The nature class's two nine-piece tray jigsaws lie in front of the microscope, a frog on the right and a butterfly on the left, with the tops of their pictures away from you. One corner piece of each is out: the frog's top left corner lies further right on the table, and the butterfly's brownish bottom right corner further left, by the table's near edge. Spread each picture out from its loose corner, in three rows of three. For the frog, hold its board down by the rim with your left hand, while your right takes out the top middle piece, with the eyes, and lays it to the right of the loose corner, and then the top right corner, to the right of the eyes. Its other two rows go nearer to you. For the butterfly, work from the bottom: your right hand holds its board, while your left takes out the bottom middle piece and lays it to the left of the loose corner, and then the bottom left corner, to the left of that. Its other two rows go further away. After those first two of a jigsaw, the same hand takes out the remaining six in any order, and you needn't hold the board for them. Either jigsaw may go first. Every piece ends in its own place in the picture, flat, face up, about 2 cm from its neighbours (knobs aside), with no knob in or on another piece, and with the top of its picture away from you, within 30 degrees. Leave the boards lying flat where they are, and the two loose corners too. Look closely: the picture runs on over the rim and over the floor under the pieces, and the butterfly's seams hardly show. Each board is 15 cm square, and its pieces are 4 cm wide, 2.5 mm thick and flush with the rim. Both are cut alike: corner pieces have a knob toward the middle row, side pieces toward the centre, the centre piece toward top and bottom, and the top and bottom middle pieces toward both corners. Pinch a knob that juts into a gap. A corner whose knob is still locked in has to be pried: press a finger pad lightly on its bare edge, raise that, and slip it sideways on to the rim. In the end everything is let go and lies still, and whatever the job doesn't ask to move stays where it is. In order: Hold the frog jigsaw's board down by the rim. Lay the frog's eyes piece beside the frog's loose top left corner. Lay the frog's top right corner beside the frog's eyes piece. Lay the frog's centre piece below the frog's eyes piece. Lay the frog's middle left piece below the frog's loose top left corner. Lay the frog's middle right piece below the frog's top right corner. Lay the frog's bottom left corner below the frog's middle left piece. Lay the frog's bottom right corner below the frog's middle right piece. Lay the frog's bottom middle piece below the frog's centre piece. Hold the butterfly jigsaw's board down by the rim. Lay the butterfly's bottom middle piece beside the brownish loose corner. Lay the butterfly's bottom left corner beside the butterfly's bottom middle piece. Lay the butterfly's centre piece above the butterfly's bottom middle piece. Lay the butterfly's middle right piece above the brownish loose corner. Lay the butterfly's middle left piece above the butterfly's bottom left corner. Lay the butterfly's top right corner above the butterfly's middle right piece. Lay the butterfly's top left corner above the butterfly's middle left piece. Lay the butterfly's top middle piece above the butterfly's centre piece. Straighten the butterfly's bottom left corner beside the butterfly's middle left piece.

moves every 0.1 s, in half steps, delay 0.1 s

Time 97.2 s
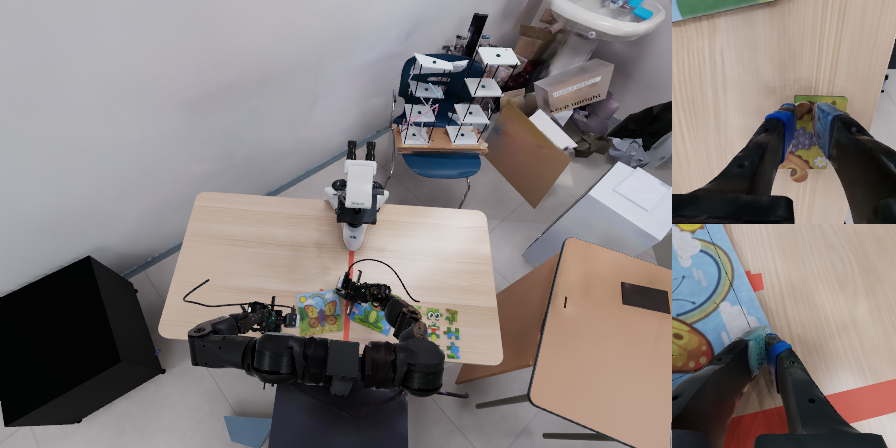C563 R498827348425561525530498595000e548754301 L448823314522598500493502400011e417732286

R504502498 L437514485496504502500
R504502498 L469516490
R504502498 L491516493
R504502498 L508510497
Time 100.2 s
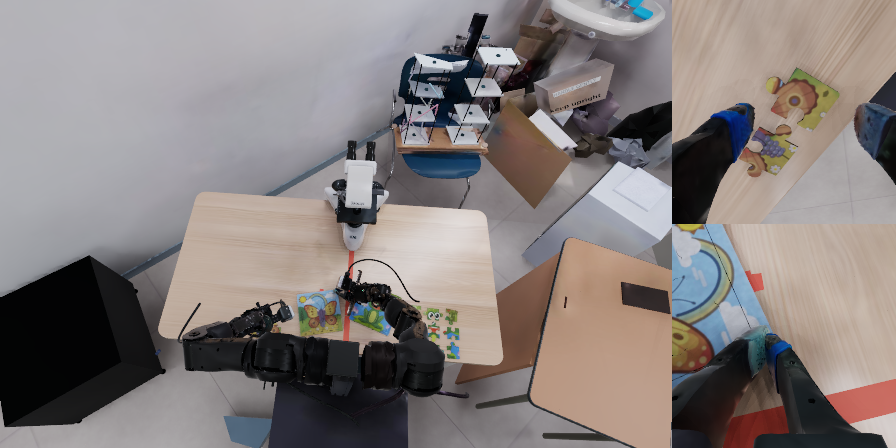C563 R498827348425561525530498595000e548754301 L450822314516598510551500414065e416731283

R504502498 L568498503500420496500
R504502498 L566498503500418498500
R504502498 L564500503500422498500e540568473
R504502498 L562502501500426498500e550572466
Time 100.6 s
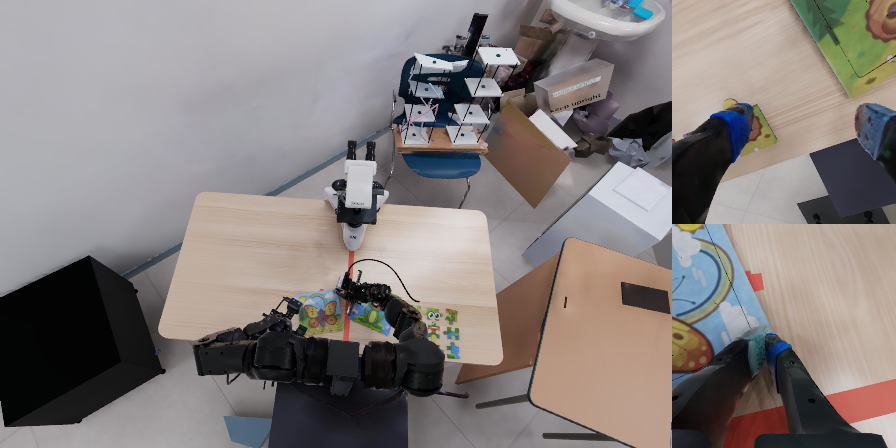C563 R498827348425561525530498595000e548754301 L463822315509598518591500458066e421740280

R504502498 L552504500500434498500
R504502498 L544506501500442498500
R504502498 L530510502498454498500
R504502498 L521518490494460496500
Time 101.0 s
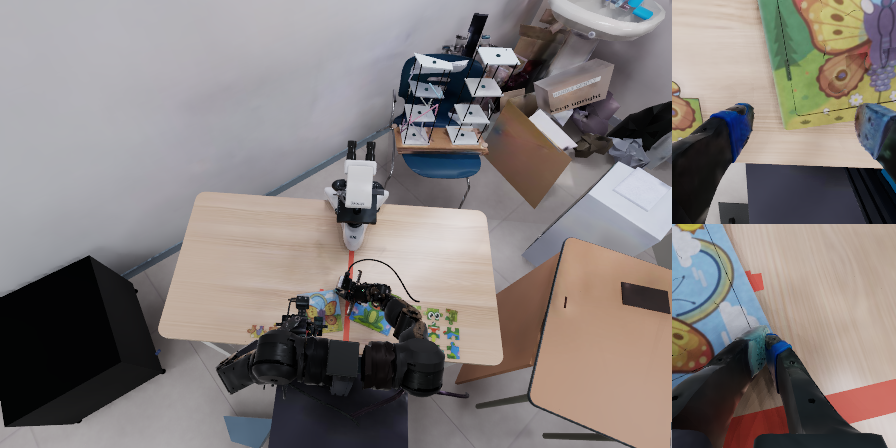C563 R498827348425561525530498595000e548754301 L475822317502597522600498499066e434755271

R504502498 L502520496498480502500
R504502498 L500520496498492500500
R504502498 L496516496e529508480
R504502498 L494512498e530508476
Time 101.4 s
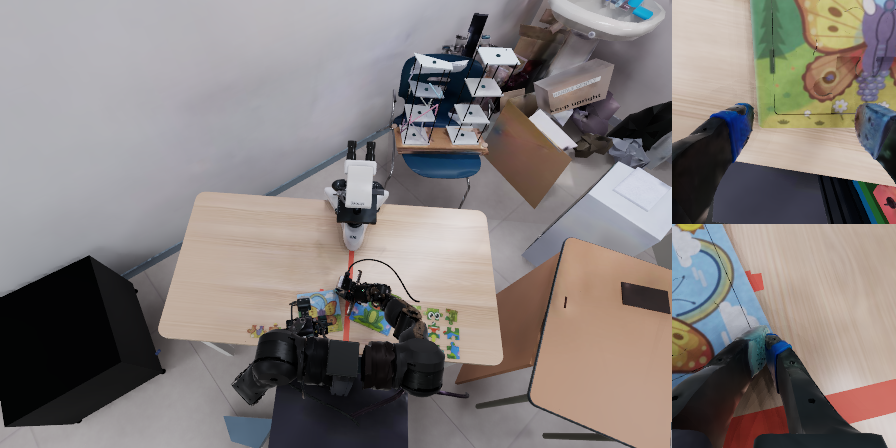C563 R498827348425561525530498595000e548754301 L476825316499598521599498512066e444759264

R504502498 L500508494
R504502498 L496506494
R504502498 L496502498
R504502498
